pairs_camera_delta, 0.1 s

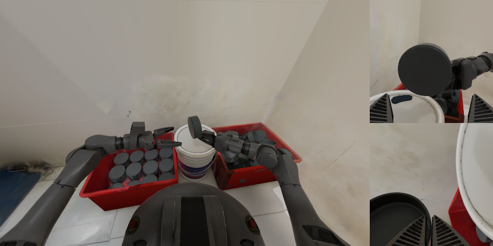R 74 68 662, -84 -21 51, 8 86 50, 8. L -48 66 591, 92 -9 37, 36 53 -77, 119. Base. Camera 983, -1 -78 -62

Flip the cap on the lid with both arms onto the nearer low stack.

R: position x=-6 y=+4 z=-12 rotation rx=-3.4 ry=-4.8 rz=+6.9 grip=-8 | L: position x=+12 y=-8 z=+9 rotation rx=+1.9 ry=+3.3 rz=+3.5 | base forward=+0 left=+0 turn_left=+0.0
